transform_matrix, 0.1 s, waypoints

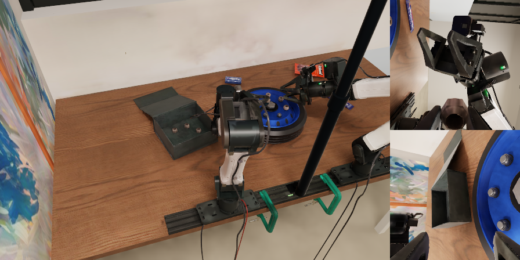R 307 -87 187, 56 74 -37, 3 -46 -89, 52. L 252 30 219, 20 -98 -3, 6 -2 100, 20. Camera -487 511 912, 68 -21 -70, -29 -96 0
right matrix: 0.831 0.029 0.556 0.307 -0.483 -0.462 0.744 -0.087 0.278 -0.887 -0.370 0.187; gripper: 0.052
left matrix: 0.979 0.059 0.196 0.252 0.197 -0.019 -0.980 0.030 -0.054 0.998 -0.031 0.219; gripper: 0.020

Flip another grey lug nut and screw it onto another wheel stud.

right matrix: 0.723 0.573 0.385 0.280 -0.175 -0.388 0.905 -0.058 0.668 -0.722 -0.180 0.205
left matrix: 0.978 0.031 0.208 0.258 0.209 -0.009 -0.978 0.029 -0.028 0.999 -0.015 0.232; gripper: 0.010
